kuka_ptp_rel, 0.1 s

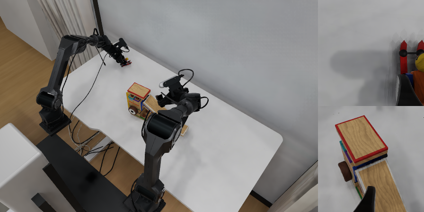R joints 8 99 -63 68 52 -107, 359 -71 268, 22 78 -58, 96 -28 0, 77. L joints 19 142 -101 -36 32 67, 542 419 37, 47 -17 -86, -34 -94 0, 28. Camera -242 -561 1182, 46 40 -79, 66 -75 0

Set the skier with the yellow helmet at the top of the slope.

R: GRIP(77.3)
L: PTP_REL {A1 -1.18, A2 -2.29, A3 0.68, A4 1.17, A5 1.56, A6 -0.86}
L: GRIP(0.0)
